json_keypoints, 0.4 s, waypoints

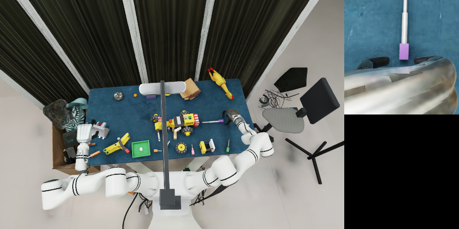R 447 -405 34, -3 45 -89, 100 2 -2, 44, tips -7 85 129, -20 123 150, -18 82 83, -33 77 73, -53 77 67. L 355 431 241, 58 -34 -74, 81 12 58, 41, tips -4 87 142, 13 124 161, 19 77 104, 39 77 99, 54 76 80. Camera -154 7 1356, 45 -3 -89, -6 -100 0
{"right": {"points": [450.8, -459.5, 141.4, 415.2, -406.1, 35.0, 479.6, -404.9, 33.5], "thumb": [-7.5, 85.4, 129.2], "index": [-19.5, 123.4, 150.2], "middle": [-18.0, 82.2, 82.6], "ring": [-32.6, 77.3, 73.1], "little": [-52.5, 77.2, 67.4]}, "left": {"points": [285.3, 472.5, 329.5, 379.3, 434.7, 258.3, 329.7, 427.5, 223.0], "thumb": [-3.6, 87.5, 142.0], "index": [13.4, 124.3, 161.0], "middle": [19.5, 76.8, 104.5], "ring": [39.0, 77.0, 98.7], "little": [54.2, 75.6, 80.5]}}

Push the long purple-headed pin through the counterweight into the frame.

{"right": {"points": [450.0, -447.4, 119.6, 419.2, -391.9, 13.2, 480.8, -392.3, 12.9], "thumb": [-7.5, 85.2, 129.4], "index": [-19.5, 123.6, 150.2]}, "left": {"points": [285.4, 472.4, 329.6, 382.7, 435.2, 260.7, 326.4, 427.0, 220.7], "thumb": [-3.7, 87.7, 141.8], "index": [13.4, 123.8, 160.9], "ring": [39.0, 76.9, 98.6]}}
